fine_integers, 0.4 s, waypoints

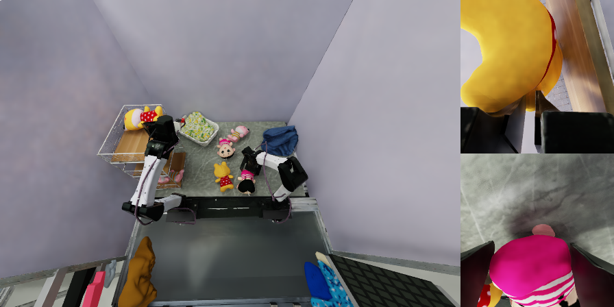R 228 -145 36, 19 -2 -98, -40 -91 -6, 86. L 293 401 471, 70 69 -18, -30 6 -95, 12. Camera -174 10 971, 52 -2 -86, -2 -100 1
22776,-14509,3575,-30405,6429,-2949,8640,29263,40065,47131,-15282,8847,-3968,1201

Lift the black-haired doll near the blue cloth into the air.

22436,-14962,3072,-30581,6675,-3056,8640,29290,40080,47256,-15276,8761,-4036,0
